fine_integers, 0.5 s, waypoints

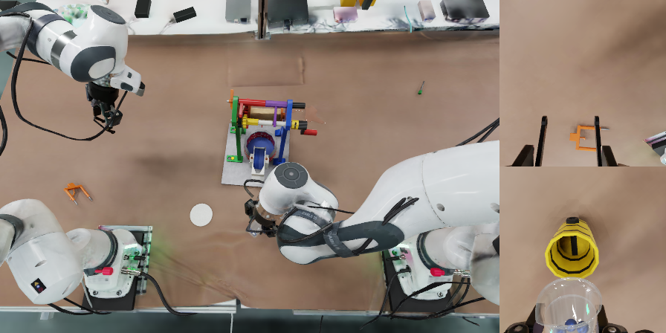R 69 24 93, -21 21 -96, -71 -71 0, 44. L 391 518 241, -27 47 -84, -72 -68 -15, 56. Camera -10 28 930, 33 2 -94, 0 -100 -3
6946,2420,9310,-27714,11484,4137,4387,39127,51751,24055,-25202,10138,6297,5645

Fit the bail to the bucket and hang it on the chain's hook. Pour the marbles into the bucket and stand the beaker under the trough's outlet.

6908,2426,9340,-27682,11447,4220,414,38568,48344,25433,-21799,15891,5242,1588
